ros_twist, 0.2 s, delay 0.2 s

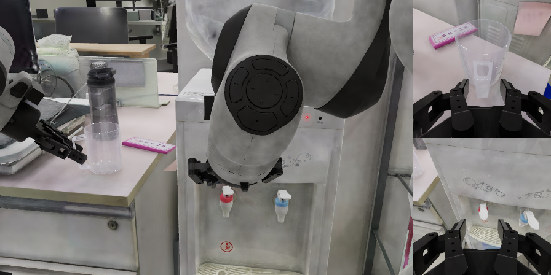R 276 -34 96, 75 16 -64, 21 -98 0, 47. L 446 317 51, 43 -63 -65, -82 -57 0, 46. Camera -335 -98 399, 92 15 -35, 16 -99 0

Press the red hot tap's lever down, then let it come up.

right_twist: {linear: {x: 0.000, y: 0.000, z: 0.000}, angular: {x: 0.00, y: 0.00, z: 0.00}}
right_gripper: {position: 0.056}
left_twist: {linear: {x: -0.012, y: 0.016, z: 0.036}, angular: {x: 0.01, y: -0.01, z: 0.01}}
left_gripper: {position: 0.055}
